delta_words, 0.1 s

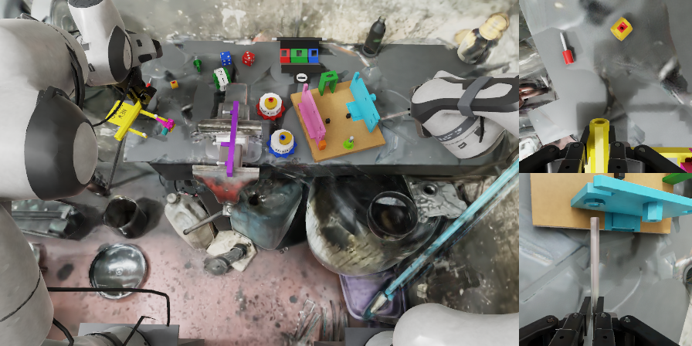R 430 856 551, -16 88 46, -24 -48 84, 10. L -324 858 576, 1 100 -1, 92 -1 -39, 21. Camera 922, 1 92 39, 100 -1 0

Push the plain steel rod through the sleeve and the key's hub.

R right 2 down 6 away 1 tipaway 1 cw 1 tipright 1 close 10 L right 0 close 21
